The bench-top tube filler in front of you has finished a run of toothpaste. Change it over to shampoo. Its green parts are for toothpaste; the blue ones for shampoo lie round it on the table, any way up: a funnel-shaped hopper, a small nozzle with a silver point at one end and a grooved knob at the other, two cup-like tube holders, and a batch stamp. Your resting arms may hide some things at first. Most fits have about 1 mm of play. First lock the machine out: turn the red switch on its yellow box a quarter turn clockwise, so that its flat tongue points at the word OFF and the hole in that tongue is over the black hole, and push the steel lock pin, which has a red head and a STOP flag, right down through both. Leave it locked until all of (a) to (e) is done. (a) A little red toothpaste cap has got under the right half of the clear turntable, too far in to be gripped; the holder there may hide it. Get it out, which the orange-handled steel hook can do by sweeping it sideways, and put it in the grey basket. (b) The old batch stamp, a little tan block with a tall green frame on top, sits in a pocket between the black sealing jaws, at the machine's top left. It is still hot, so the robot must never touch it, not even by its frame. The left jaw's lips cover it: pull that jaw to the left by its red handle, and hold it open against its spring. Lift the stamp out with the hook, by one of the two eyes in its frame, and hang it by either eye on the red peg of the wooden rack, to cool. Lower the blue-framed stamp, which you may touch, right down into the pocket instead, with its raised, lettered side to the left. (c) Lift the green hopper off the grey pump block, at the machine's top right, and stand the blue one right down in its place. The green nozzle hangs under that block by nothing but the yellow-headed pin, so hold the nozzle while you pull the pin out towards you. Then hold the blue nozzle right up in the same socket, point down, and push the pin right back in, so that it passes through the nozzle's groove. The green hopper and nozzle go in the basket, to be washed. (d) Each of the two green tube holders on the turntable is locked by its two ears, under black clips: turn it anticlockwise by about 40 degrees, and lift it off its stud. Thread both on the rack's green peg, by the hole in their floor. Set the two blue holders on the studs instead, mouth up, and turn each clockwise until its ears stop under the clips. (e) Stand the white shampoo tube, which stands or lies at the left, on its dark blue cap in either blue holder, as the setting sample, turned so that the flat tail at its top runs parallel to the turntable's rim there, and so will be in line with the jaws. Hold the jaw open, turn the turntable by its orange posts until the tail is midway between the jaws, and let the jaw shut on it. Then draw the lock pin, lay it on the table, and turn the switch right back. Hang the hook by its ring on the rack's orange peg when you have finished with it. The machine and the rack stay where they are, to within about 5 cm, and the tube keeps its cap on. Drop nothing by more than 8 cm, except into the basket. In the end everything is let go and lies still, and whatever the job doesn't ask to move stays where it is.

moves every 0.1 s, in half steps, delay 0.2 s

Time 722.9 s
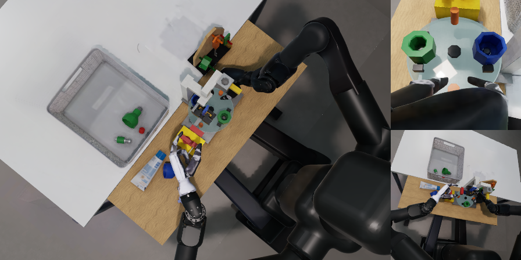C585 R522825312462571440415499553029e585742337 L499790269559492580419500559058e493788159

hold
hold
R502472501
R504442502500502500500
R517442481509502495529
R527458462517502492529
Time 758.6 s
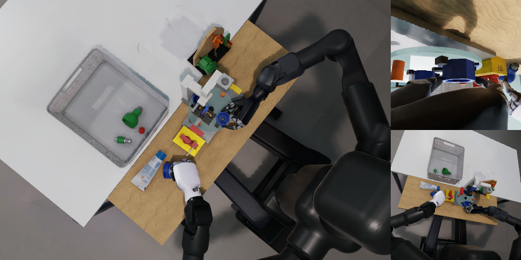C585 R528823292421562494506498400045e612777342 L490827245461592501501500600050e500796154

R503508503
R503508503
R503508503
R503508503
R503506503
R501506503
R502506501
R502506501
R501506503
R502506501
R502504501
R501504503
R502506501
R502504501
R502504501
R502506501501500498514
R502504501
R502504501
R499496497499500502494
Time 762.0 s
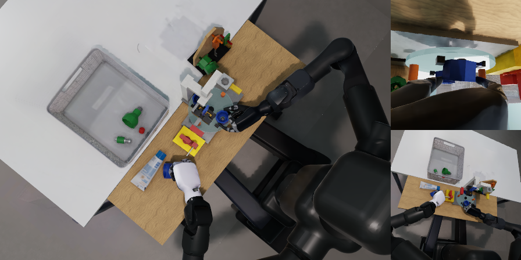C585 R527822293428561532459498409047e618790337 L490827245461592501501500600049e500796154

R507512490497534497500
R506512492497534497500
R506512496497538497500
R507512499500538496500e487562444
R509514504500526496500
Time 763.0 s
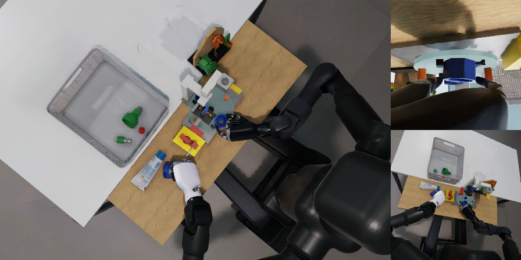C585 R526822289444562554428495431048e613807325 L490827245461592501501500600049e500796154

R512514514502506494500
R512512514502506494500
R512512514502506494500
R511514516502506494500
R511514516502506494500
R512512514502506494500
R512512514502504494500
R506512511502496496500
R501510509502488496500
R496508505501484498500
R491504501501482498500
R496504500501490498500
R499508502
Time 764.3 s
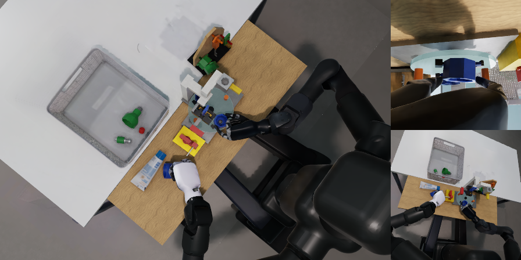C585 R526822289438562548435494424048e614804327 L490827245461592501501500600049e500796154

R500506500501498498515
R502506501501498498515
R502506501501500498508
R502506501
hold
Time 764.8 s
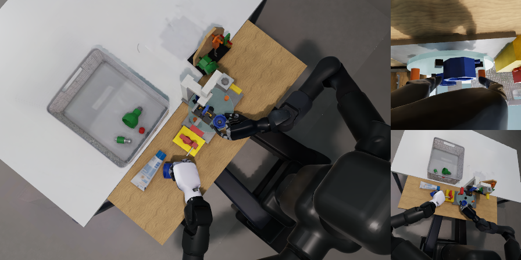C585 R525822289437562547437495423055e614803328 L490827245461592501501500600049e500796154

hold
R503482499500496500500
R507464499500492500500
R508466501503478499500
R506476507503468499500
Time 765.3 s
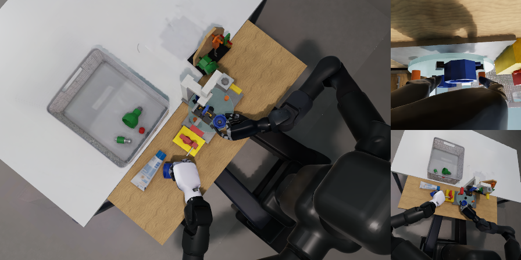C585 R527821288438564545438495421055e615800330 L490827245461592501501500600049e500796154

R505484519503466497500
R502490525503466497500
R500494526505466498500
R498496525505466498500
R496498524504466500500
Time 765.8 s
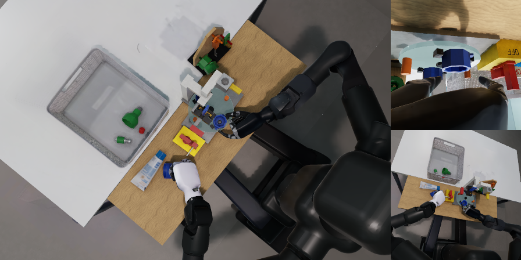C585 R528818288427565522467494406055e617788338 L490827245461592501501500600049e500796154

R494496524506468501500e496468514
R496498520506468501500
R495498515504466502500
R494500513506464502500
R493502510506464502500
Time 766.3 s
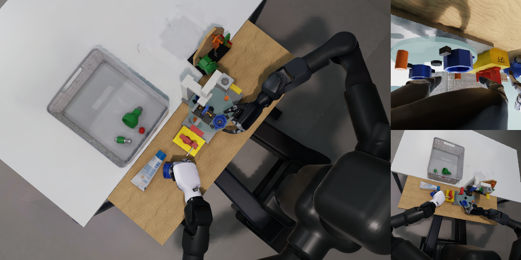C585 R528818290424565498499496400055e616780342 L490827245461592501501500600049e500796154

R493504506503464503500
R495506502503464503500
R493502501503480503500
R489498500503494503500
R495496496
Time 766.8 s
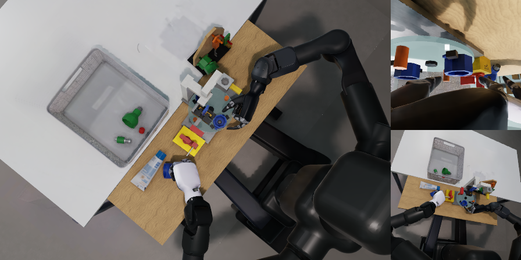C585 R529819292426564479527498404055e610777342 L490827245461592501501500600049e500796154

R500498496
R500498496
R500500496
hold
hold
hold
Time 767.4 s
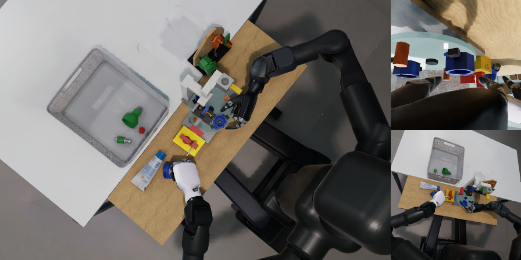C585 R528819291426564478527499404055e608777342 L490827245461592501501500600049e500796154

hold
R493510497500494500500
R487520494500490500500
R483522495500490500500
R485520494
R486516496
R491514496
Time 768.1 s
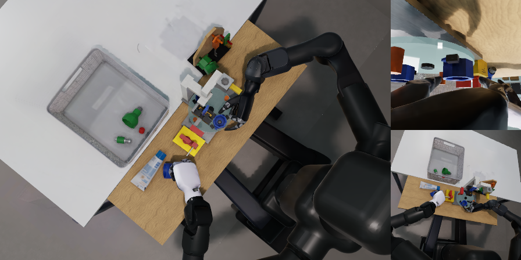C585 R526823291427564474534500406055e604779340 L490827245461592501501500600049e500796154

R493516497
R495514496
R499508497e489494500
Re493492501
R499502502499500497487
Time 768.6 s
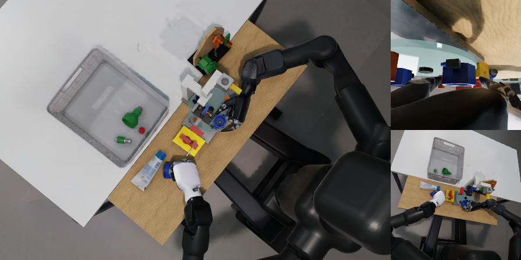C585 R524825290427563473534500406055e602781339 L490827245461592501501500600049e500796154

R498500504499502497487
R499500502499502497494
hold
hold
hold
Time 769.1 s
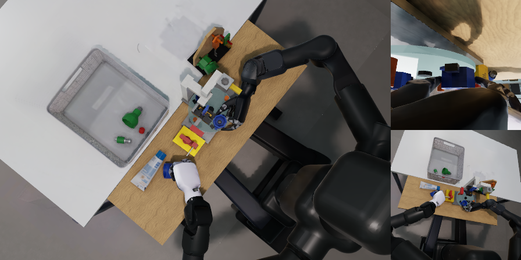C585 R525826290428564473534499406047e601780339 L490827245461592501501500600049e500796154

R499504502
R500508500
R500508500
R501506498
hold
hold
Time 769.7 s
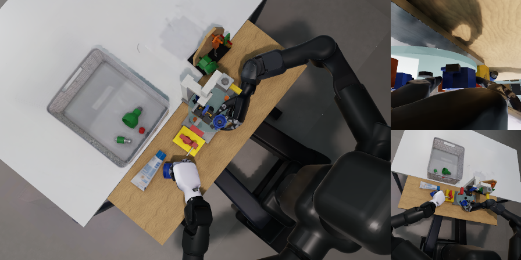C585 R524826290428564474534499406047e602780339 L490827245461592501501500600049e500796154

R502500501500508500500
R502500501500518500500
R506500502500524500500
R510502502498524499500
R510504502498522499500
R508504501498522499500
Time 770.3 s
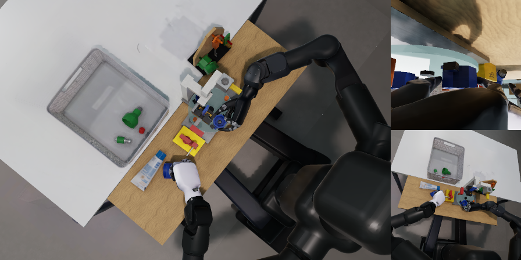C585 R523826290424563485520500402047e605781339 L490827245461592501501500600049e500796154

R508502501498522499500
R508502501498522499500
R506500501498524499500
R506502501498524499500
R507502499498522499500
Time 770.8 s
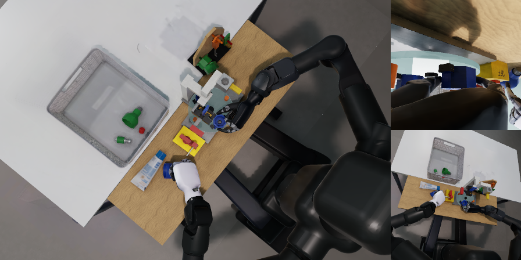C585 R523826290423563500500499400047e611784340 L490827245461592501501500600049e500796154

R506500496498522499500
R506500496497522501500
R504500495497522501500
R504500495497522501500
R504500495499522502500
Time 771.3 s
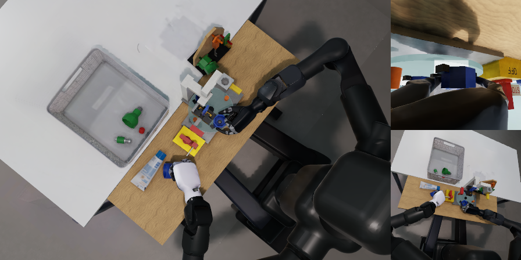C585 R524826290424564515480499402047e614787338 L490827245461592501501500600049e500796154

R504500495499512502500
R502500494
hold
hold
hold
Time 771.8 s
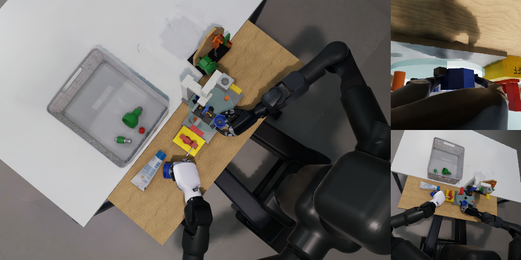C585 R524826289426563522471499404047e615790337 L490827245461592501501500600049e500796154

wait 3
R500498500500502500516
R500498500500500500516
R501498498500500500508
hold
hold
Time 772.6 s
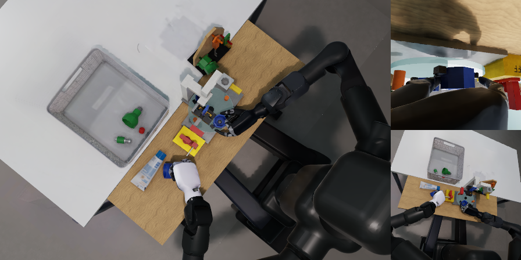C585 R524826289426563522470498405055e615791337 L490827245461592501501500600049e500796154

hold
R507482499 L494518499
R515462500 L487536499500502500500
R520452500 L486546496498504499500
R518452499 L489546495
